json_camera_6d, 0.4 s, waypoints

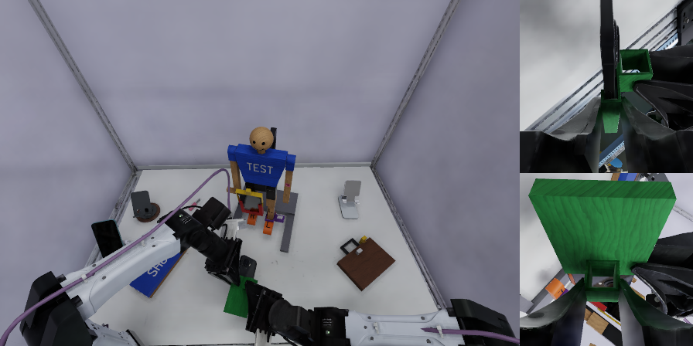R -22 316 654, -74 2 68, -58 -54 -61, 30. L -68 290 657, 54 64 54, 78 -15 -60, 16. Camera 836, 0 -69 -72
{"right": {"position": [-0.022, 0.316, 0.654], "rotation": [-0.351, 0.841, -0.413, -0.578, -0.541, -0.611], "gripper": 0.030}, "left": {"position": [-0.068, 0.290, 0.657], "rotation": [0.304, -0.751, 0.587, 0.784, -0.152, -0.602], "gripper": 0.016}}

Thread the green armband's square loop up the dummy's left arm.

{"right": {"position": [-0.023, 0.315, 0.654], "rotation": [-0.347, 0.848, -0.401, -0.584, -0.529, -0.615], "gripper": 0.046}, "left": {"position": [-0.069, 0.289, 0.655], "rotation": [0.305, -0.751, 0.586, 0.782, -0.153, -0.604], "gripper": 0.000}}
